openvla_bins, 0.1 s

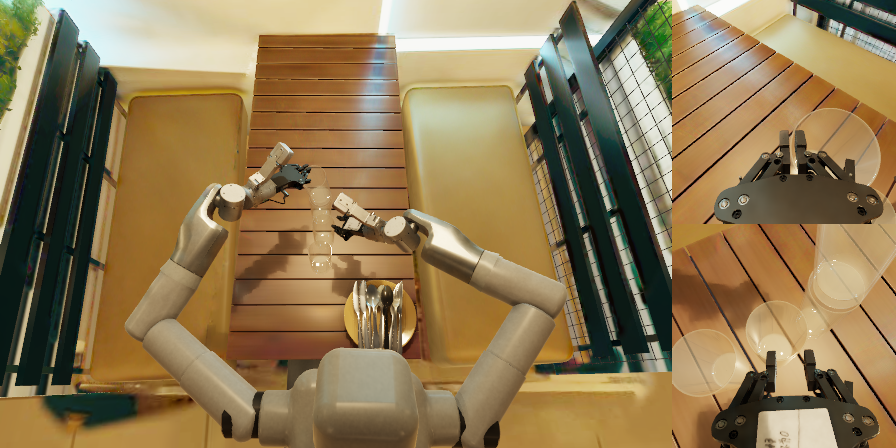R 9 -3 1118, -62 -12 78, 50 -82 27, 24. L -85 -156 1074, 67 -43 61, 68 68 -27, 5. Camera 1231, 1 -39 -92

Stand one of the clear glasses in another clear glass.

128 128 128 128 128 128 86 127 129 128 128 128 128 0
